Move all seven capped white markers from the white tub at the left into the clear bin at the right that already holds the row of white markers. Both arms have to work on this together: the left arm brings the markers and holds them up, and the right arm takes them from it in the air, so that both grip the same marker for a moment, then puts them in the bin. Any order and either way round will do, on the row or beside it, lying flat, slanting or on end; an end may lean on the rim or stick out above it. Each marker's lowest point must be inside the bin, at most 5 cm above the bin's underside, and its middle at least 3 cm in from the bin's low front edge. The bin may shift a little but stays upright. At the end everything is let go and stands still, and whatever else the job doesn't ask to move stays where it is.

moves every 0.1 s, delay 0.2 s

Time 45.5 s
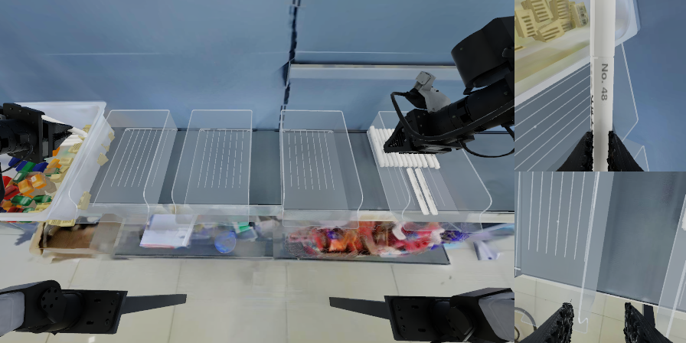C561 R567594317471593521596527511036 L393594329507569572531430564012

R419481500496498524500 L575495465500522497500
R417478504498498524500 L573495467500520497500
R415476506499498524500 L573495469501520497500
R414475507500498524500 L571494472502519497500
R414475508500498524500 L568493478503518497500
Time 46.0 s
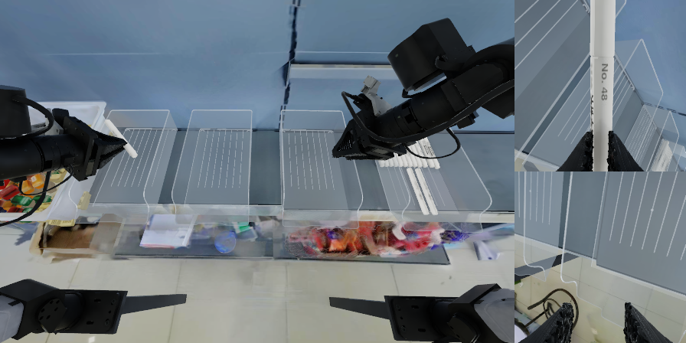C561 R535592312449585510586550513036 L432594316539568562553428546012

R414475508500498524500 L567494484504517498500
R414474509501497524500 L567492487505517497500
R413475510501498522500 L561484492506514496500
R413477510501498519500 L555475497508512494500
R417484512502499515500 L543471502508508493500
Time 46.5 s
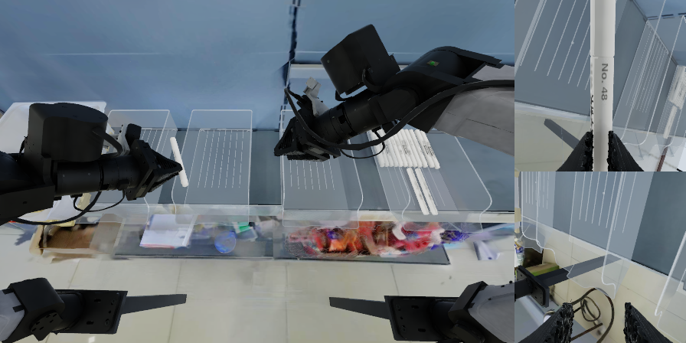C561 R504591312432574505573566514036 L461600305556570544565430528012

R423492512502499512500 L533472503508506494500
R437499512502500509500 L519475504506503495500
R449503513503502506500 L510476505506501496500
R464501513504502505500 L504476505505499496500
R473497513504502505500 L503477504505499496500
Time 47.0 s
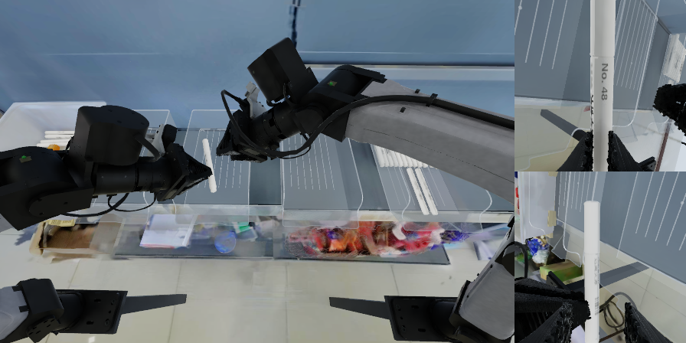C561 R478594313426567502567573514036 L473599304562567540566427520012

R482492512505502505500 L503477504505499497500
R487488511505501505500 L503477504505499497500
R489487509505501505500 L502480503504499497500
R489487508504500505500 L500487501503499498500
R490488508504500505500 L497493500
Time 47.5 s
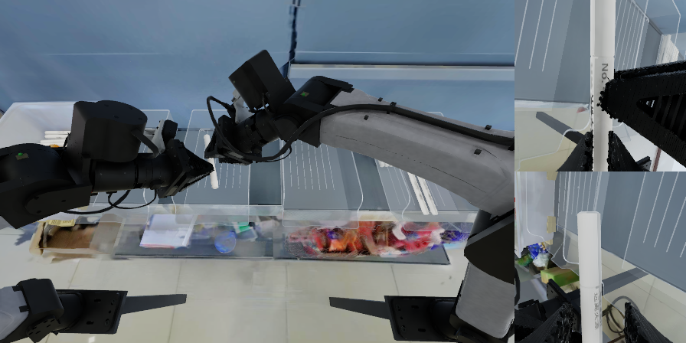C561 R473597314426567503567573513036 L474596305564565541564425518012

R490488507504500504500 L497494499
R492491506504500503500 L497495500
R495495504503500502500 L498498500
R497499502 L498501500
L499502500
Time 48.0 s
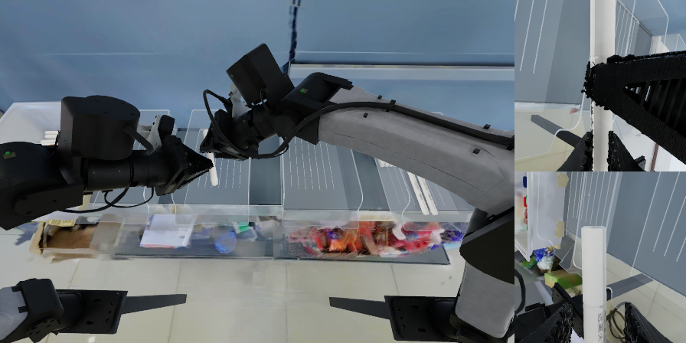C561 R470594316423564505564575516036 L474592305565563543563424516012

L499502499
L499502499
L500502499
L500502499
L500502499
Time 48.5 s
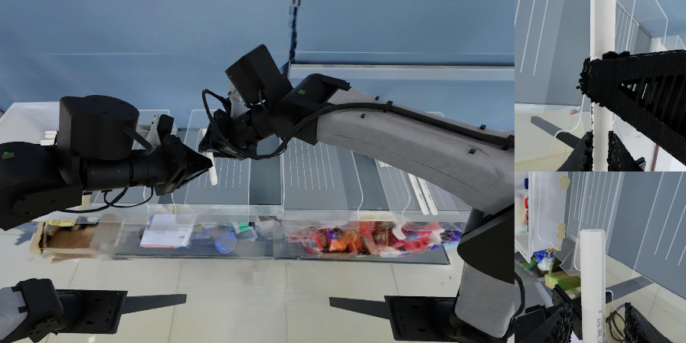C561 R470595316423564506564575516036 L474592306565563544563424516012

L499502500
L499502500
L499502500
L499502500
L499502500
L499502500
L499502500
L499502500
L499502499
L500502499
R501499499500500500472 L500502499
R501499499500500500472 L499502500
R501499499500500500486 L499502499
R501500499499500500495
R501500500499500500495 L500502499
L500502500
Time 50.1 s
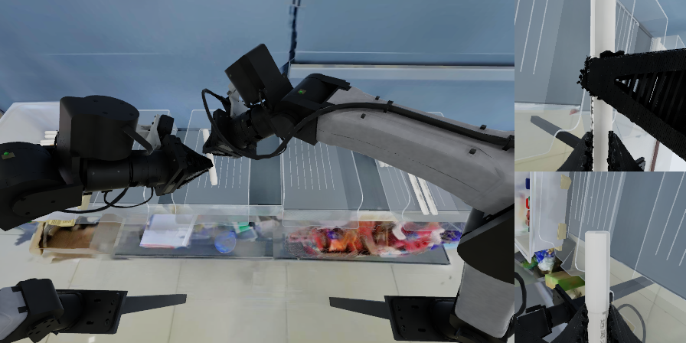C561 R470594316423564506564575516013 L474592305565563544563424516012

hold
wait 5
L500502499499501500514
L500502499499501500510
L500502499500500500506
hold
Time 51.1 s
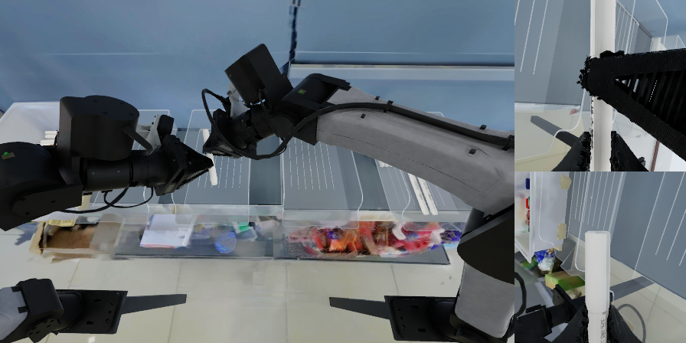C561 R470594316423564506564575516013 L474592305565563544563424516023

hold
hold
R508500499500501498490 L494497498
R515501499500501497490 L488492497499499500500
R530501498501502493490 L472488497499495501500
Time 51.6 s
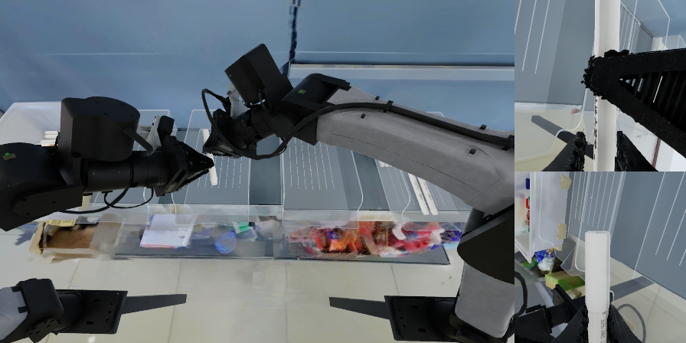C561 R470594316423564506564575516013 L474593305564563543563424517022

R545501498501502490490 L457484498498490501500
R566498499503503486490 L440486502497484502500
R579492501505503485490 L428492505495480504500
R587493500506503483490 L420501509492476506500
R590497497505503481490 L417506510491474506500
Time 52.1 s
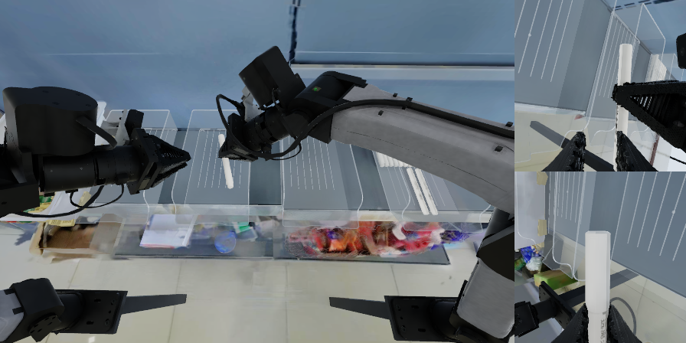C561 R481597316430571506571569512013 L460587306559563550560424524022

R591503495504502479490 L417509510490473506500
R592508493503502477490 L418508510490473506500
R593510491503501477490 L419508511490473506500
R594511490502501477490 L421505513491474506500
R594510489502501477490 L423500516493475506500
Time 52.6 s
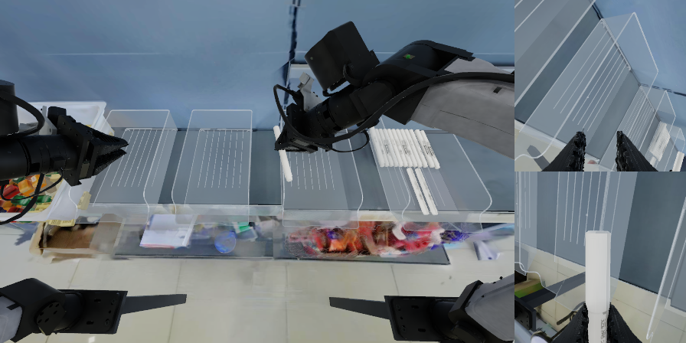C561 R515595318448584515585551509013 L423589314531572562547432556022

R593510489502501477490 L423498520494476506500
R593511488501500477490 L423501521494476507500
R593512486500500477490 L422504522494475508500
R592512486500499477490 L423507523494476508500
R591513485499499477490 L422509525494475508500
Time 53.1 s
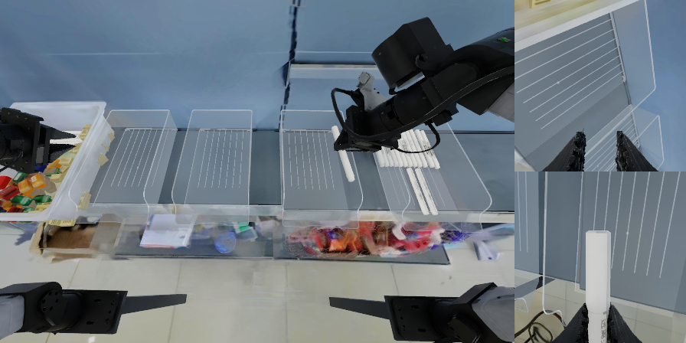C561 R549596320469593521595531504013 L391592321504579561524440576022

R590514485499499478490 L423515529496476508500
R589515485499498478490 L425520533498476508500
R588516484499498479490 L435532538500480508500
R585516485499497480490 L444540542502483507500
R581518486499497481490 L453544546504488507500
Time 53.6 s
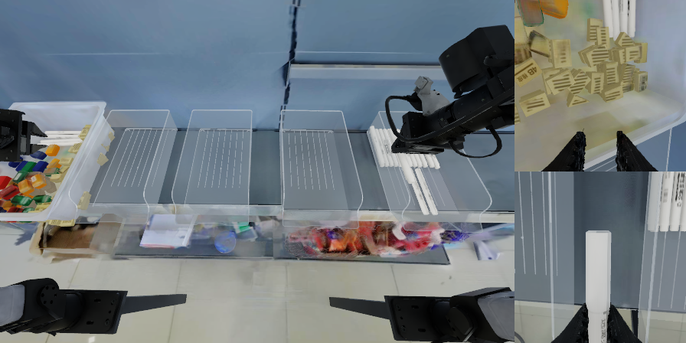C561 R582601320492597524600509498013 L365605329483586548502452588022

R576519491500496483490 L456546547505490506500
R564519495501495486490 L462540543505493506500
R554518498502495488490 L466533540506494506500
R538515499502495491490 L472518535507496506500
R526515499501495493490 L476507531508496506500
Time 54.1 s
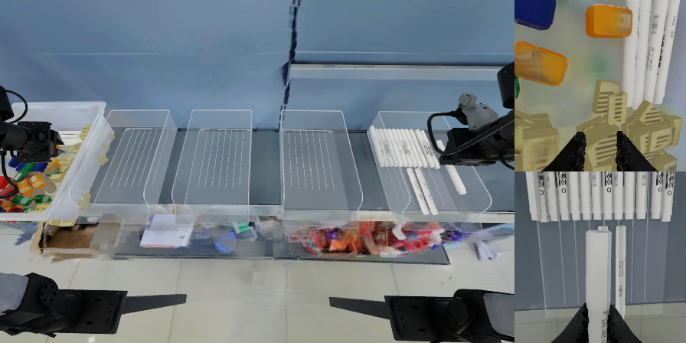C561 R608607317507597522600494495013 L354627339477588542495456589022

R515511499500495495490 L481498523506497505500
R509510497499496496490 L484495517505497505500
R506509496498497497490 L486494513503497504500
R506509494498498497490 L487496510503497504500
R505510494498499498490 L488497509502497503500
